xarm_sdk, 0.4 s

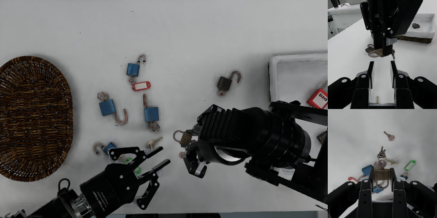R 314 -36 124, 1 34 -94, -93 35 12, 29. L 279 24 133, 51 -80 -31, -86 -48 -17, 28. Camera 311 5 703, 12 2 -99, 1 -100 -2
right.set_servo_cartesian([314.1, -35.8, 124.1, 173.0, 18.5, -112.9])
right.set_gripper_position(281)
left.set_servo_cartesian([278.9, 24.3, 133.2, -150.9, -69.3, -88.2])
left.set_gripper_position(268)

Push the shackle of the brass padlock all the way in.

right.set_servo_cartesian([313.0, -36.6, 122.5, 160.6, 4.8, -166.4])
right.set_gripper_position(0)
left.set_servo_cartesian([279.2, 23.9, 133.6, -151.0, -69.3, -88.1])
left.set_gripper_position(456)
